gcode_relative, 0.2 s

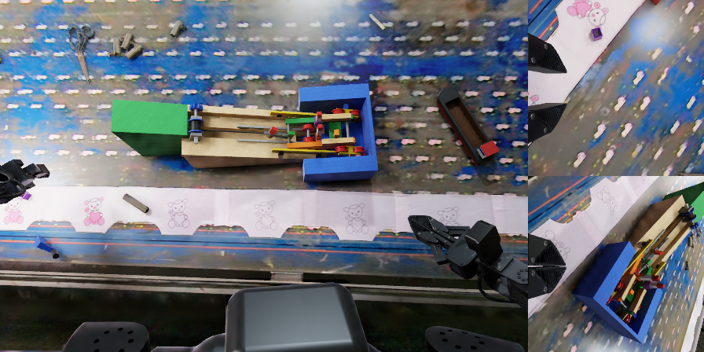R 268 -283 201, 54 54 -65, 70 -71 0, 0. L 383 647 163, 25 19 -95, 58 -81 -1, 35. Camera 153 -7 1102, 24 7 -97, 1 -100 -7

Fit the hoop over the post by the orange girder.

T2 G91 G1 X-9.9 Y48.0 Z-29.5 A3.0 B-3.3 C10.1 S35.7
